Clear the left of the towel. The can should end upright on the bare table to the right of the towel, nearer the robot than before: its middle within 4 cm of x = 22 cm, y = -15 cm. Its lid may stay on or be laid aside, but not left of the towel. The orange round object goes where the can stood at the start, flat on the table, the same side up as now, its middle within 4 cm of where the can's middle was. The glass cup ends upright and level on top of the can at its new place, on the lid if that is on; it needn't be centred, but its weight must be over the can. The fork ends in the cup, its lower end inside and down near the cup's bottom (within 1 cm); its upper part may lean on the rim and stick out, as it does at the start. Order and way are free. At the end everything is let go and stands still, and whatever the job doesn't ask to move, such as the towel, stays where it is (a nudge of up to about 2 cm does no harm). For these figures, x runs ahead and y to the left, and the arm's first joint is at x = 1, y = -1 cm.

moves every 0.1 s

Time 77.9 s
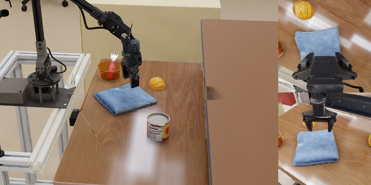C530 R493672568509599510461495592051

R507500490500504498500
R513501478499506497500
R517501469499509497500
R520502465499510496500
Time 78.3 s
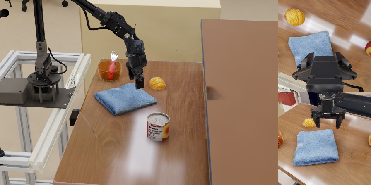C530 R498670563514599509467496594051

R519503465499510496500
R519503465499510496500
R519503465500511496500
R519503464500511496500
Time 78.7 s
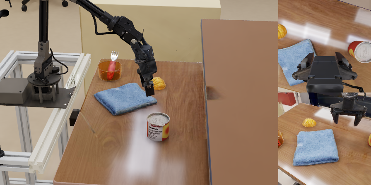C530 R507669549522597505483499598051

R511504476500507498500
R511504476500507497500
R516504471500509496500
R519503464499511496500
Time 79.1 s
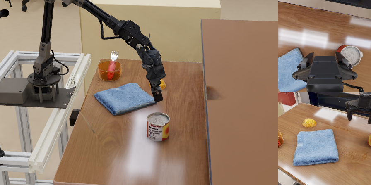C530 R514669539528596502493500600051

R511505476499507498500
R510505477500506498500
R513505475500507497500
R513505474499508497500
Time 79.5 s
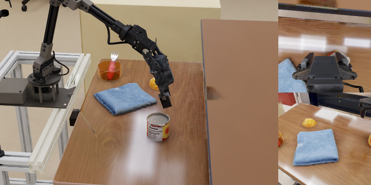C530 R520669531532595499502500600051

R509506477499507498500
R505505483500504499500
R504506486
R504506487500502500500
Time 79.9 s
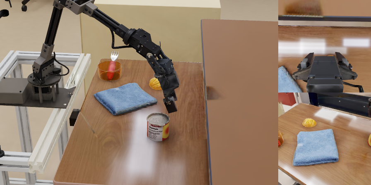C530 R524669525535594497508500600051

R503506488
R502506489
R501506490500501501500
R502506491
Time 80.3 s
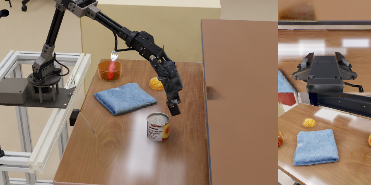C530 R526669522535593496509501600051

R502506491500501500500
R500506492
R498506494
R498505496
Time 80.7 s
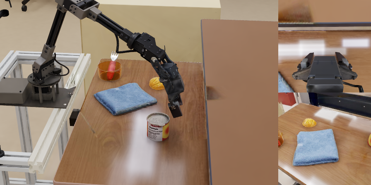C530 R527669521535593496510501599051

R498505496
R498505496
R498505496
R498505497
R498504497
R498504497
R498505497
R498504497
R498504497
R498504497
R498505497
R498515494500501501500
R498524492500502501500
R493526494
R488523497500502501500
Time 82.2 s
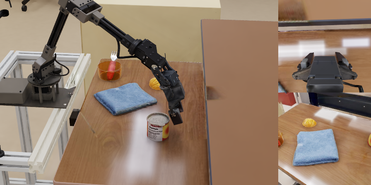C530 R527675520536593495513500599051

R482515499
R478509501
R474505500
R473500500
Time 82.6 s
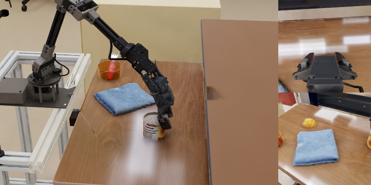C530 R519679521534594496514499599051

R466501501
R462502502
R475501499
R474501499
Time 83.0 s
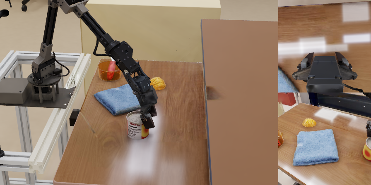C530 R509679522534594496515499599051

R468501502
R472502501
R476500499
R476501500
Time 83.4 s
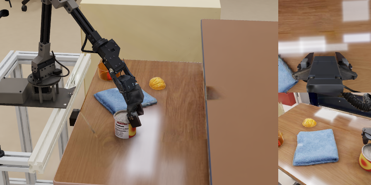C530 R498679524534594496514499599051

R476502500
R480502499
R487501499
R489502499
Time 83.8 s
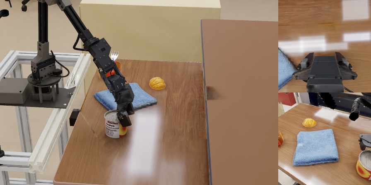C530 R493679524534594496515499599051

R489502499
R488502499
R488503500
R488503499
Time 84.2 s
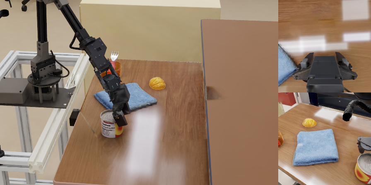C530 R490679524535594496514499599051

R488503500
R491502499
R494502499
R496502499
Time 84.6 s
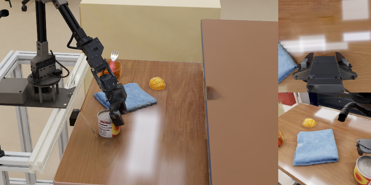C530 R488679524535594496515499599051

R496502499
R496503499
R496503499
R496503498
R496502499
R496502499
R496503499
R496503499
R496503499
R496503499
R496503499
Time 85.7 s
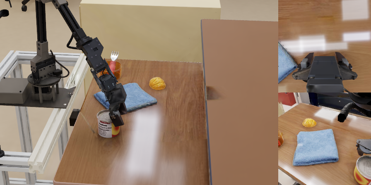C530 R487679524535594496514499599051

R497502499
R498501499
R498501500
R499502500
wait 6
R510497500
R522494499
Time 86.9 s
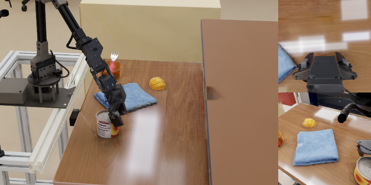C530 R489678523536593494517500599051

R523494507499492501500
R519498518498483503500
R513500524497480503500
R509500527497479503500
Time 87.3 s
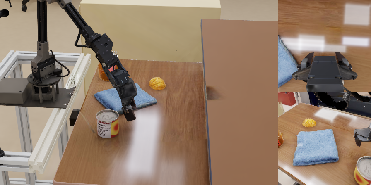C530 R495677529535594498500503600051

R505500528497479503485
R505500528496479503485
R504500529496479503492
R504499529497478503500
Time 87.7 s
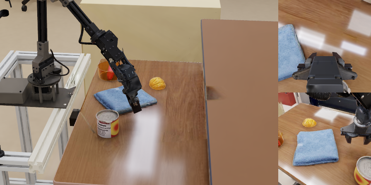C530 R497677538532595501477506597037

R504499529497479503500
R504500528496479503500
R504499529496479503500
R503500529497479503500
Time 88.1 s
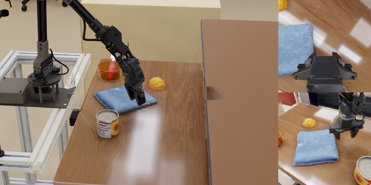C530 R499678548528596505452509587037

R504499529497478503500
R504499528496479503500
R504499528496479502500
R505499528496478502500
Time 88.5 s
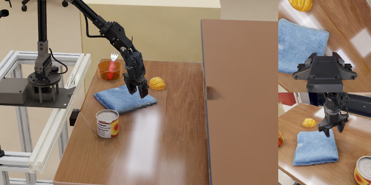C530 R500678560522597509428511568037

R505499528496479503500
R505499528496479502500
R505500528496479502500
R504501528496479503500
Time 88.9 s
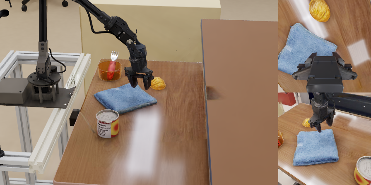C530 R502677570518598510412512546037

R504501528496479503500
R504501528496479503500
R504501528496479503500
R503502527496479503500
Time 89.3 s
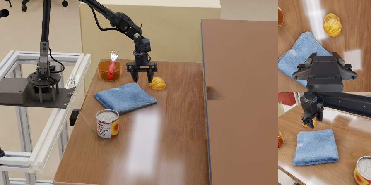C530 R503677580513599510403511521037

R504502527496479502500
R504503527496479502500
R503503528496479503500
R503503527495480503500
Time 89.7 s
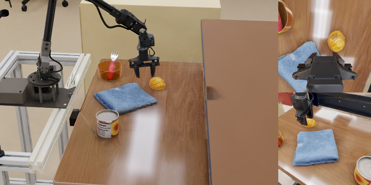C530 R505677590508599508401508494037

R504503527495479502500
R503504527496479502500
R501503517497487502500
R501503515497489502500
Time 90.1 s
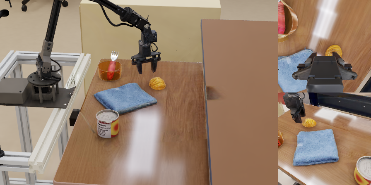C530 R506678599504600506404506473037

R502503515496487501500
R502502516497487501500
R500502511498491501500
R501501509498494501500
